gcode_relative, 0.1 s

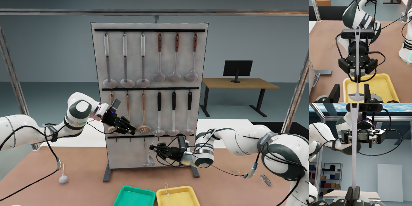R 405 23 452, -3 95 32, 100 2 1, 6. L 407 126 559, 1 -84 -54, -100 -1 0, 37. Camera -394 -2 1057, 92 1 -38, 2 -100 0

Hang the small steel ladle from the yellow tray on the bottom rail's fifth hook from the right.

T1 G91 G1 X0.3 Y2.6 Z1.6 A0.6 B-0.1 C-0.1 S0.0
T2 G91 G1 X0.0 Y0.0 Z0.0 A0.0 B0.0 C0.0 S37.6
